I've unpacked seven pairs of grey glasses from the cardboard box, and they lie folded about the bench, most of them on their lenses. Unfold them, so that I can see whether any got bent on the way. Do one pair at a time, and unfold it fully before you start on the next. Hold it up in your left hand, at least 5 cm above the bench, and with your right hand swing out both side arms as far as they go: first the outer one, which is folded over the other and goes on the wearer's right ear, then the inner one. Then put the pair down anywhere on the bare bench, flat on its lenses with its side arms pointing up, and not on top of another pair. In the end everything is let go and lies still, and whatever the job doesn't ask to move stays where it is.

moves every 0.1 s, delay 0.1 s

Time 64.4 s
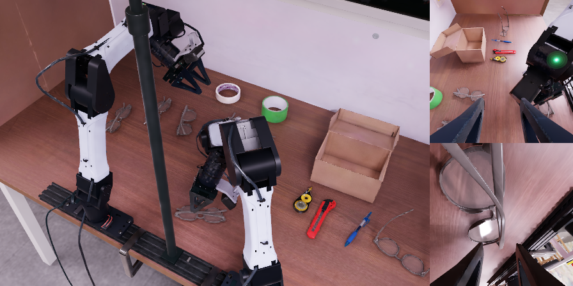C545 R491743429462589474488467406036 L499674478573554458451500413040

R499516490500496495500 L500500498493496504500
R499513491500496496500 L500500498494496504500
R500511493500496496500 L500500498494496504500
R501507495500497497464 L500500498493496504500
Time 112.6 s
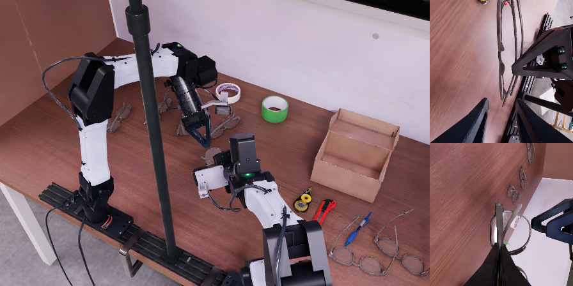C545 R507709445468558575469419549004 L502705453539575446496443418031

R502500501 L509509490496499499500
R502501500 L507507491496499499500
R502501500 L507505492496499499500
R502500501 L505504493496499499500
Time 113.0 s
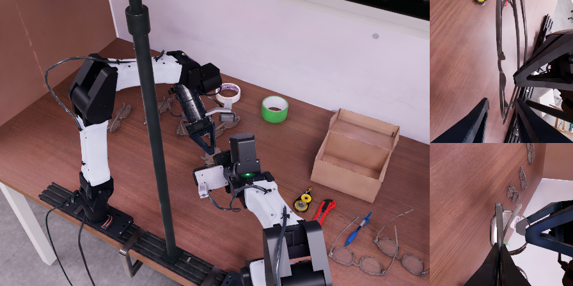C545 R507710445468558575469419549004 L505708450539574446496442418031

R502500501 L504502494496499499500
R502499501 L502501497498499500470
R502499501 L501501499499499501470
R502500501 L500500499500500501491
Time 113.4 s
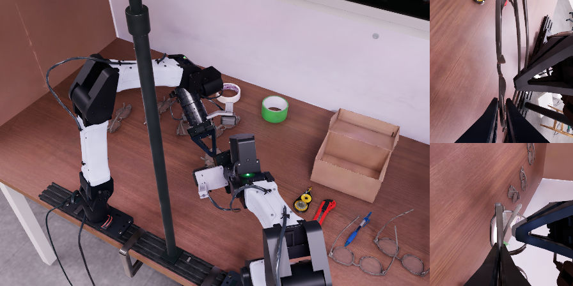C545 R507710445468558575468419549004 L506709449540573445497441419004

R502499501 L500501500
R501499501500501500509
R501499501
R504497503501504498500 L501500502500498501497
